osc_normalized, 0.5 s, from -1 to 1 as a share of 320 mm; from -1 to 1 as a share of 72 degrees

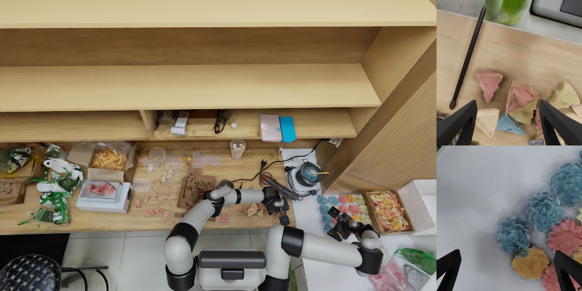R 237 -549 83, 23 24 -94, 71 -71 -1, 89. L 327 -272 62, -4 -10 -99, -25 96 -9, 60. Camera -114 45 1346, 55 -1 -83, 0 -100 1

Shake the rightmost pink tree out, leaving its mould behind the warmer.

[0.000, 0.000, 0.000, 0.000, 0.000, 0.000, -0.98, 0.030, 0.061, -0.055, 0.073, -0.038, -0.132, -0.33]
